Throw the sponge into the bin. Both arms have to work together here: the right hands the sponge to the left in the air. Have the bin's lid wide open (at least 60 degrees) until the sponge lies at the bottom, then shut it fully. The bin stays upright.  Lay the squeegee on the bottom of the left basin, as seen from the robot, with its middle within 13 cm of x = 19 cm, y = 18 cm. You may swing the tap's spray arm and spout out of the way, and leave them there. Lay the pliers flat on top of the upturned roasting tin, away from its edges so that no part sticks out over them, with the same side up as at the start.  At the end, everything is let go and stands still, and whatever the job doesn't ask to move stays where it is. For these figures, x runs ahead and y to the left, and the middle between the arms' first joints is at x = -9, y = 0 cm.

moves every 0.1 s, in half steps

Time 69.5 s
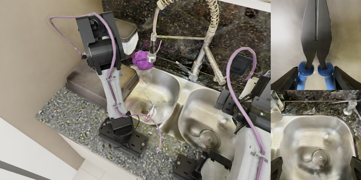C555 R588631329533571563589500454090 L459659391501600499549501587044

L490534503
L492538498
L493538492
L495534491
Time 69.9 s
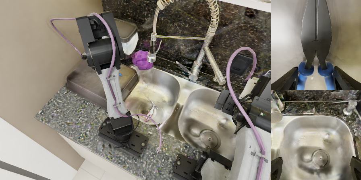C555 R588631329533571563589500454090 L459661392501600500549500587044

L495528491
L493524492
L495524491
L494524489
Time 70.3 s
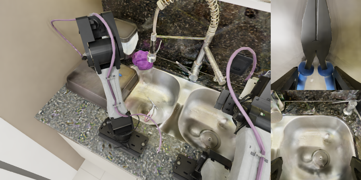C555 R588631329533571563589500454090 L459662392501600500549500587044

L495520491
L494512494
L497504499
hold
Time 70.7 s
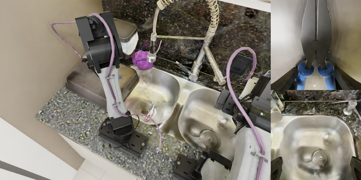C555 R588631329533571563589500454090 L458664391501600498549501587044

hold
hold
L499500498500500500518
L499500498500500500518
